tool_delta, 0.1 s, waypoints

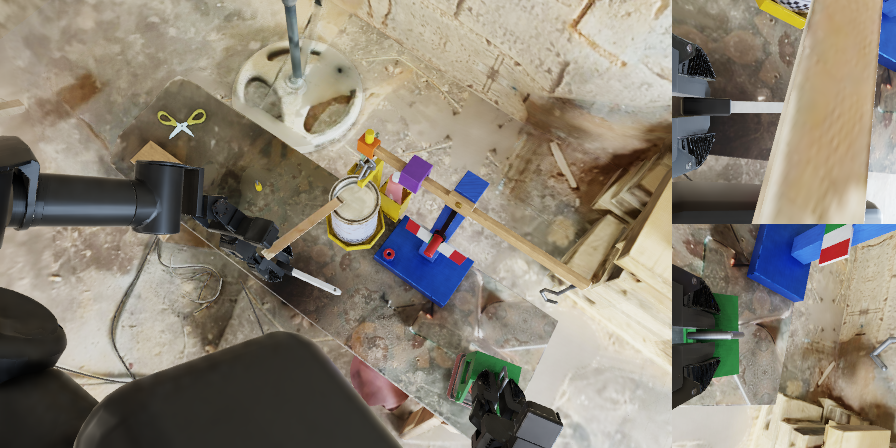R 293 853 21, 26 68 69, 93 2 -36, 12. L -119 939 262, 49 84 -22, -41 0 -91, 16. Camera 995, 0 93 36, 100 0 0

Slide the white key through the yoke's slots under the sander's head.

R501500500500501500488 L547519523499500502484
